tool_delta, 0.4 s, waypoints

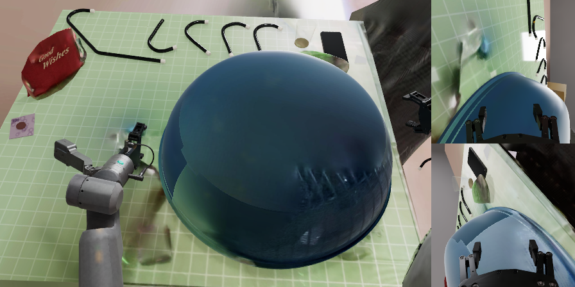R 503 720 607, -33 54 77, 32 83 -45, 70. L -184 727 514, 11 54 83, 18 -83 52, 70. Camera 858, 0 82 57, 100 0 0

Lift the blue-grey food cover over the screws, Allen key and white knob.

done
